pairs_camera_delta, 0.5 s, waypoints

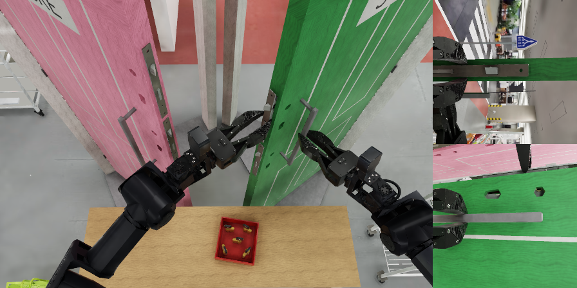R 242 -25 959, -60 -63 50, 80 -54 27, 14. L 122 -63 863, 81 -54 23, 59 73 -36, 27. Camera 1148, 0 -44 -90

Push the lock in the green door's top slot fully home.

R: position x=+0 y=+0 z=+0 rotation rx=-0.3 ry=+0.2 rz=+0.2 grip=-14 | L: position x=-9 y=+6 z=-2 rotation rx=-0.9 ry=-0.9 rz=+0.4 grip=+1
